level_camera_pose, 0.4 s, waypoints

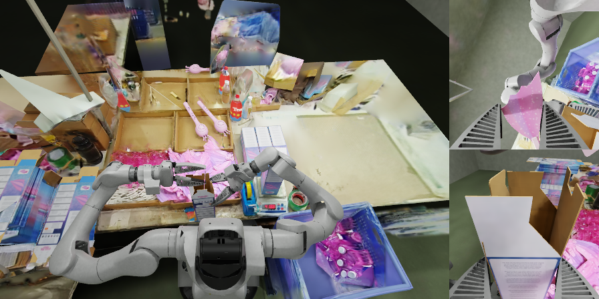R -42 1003 441, -78 58 -24, -29 0 96, 105. L -65 808 432, 100 4 4, -2 91 -41, 62. Camera 1280, 2 82 56, 100 -3 0
R489751360422558476471500596105 L484702358600504504498591459062

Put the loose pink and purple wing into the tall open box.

R489751360422558476471500596098 L483703354600506500495589455057
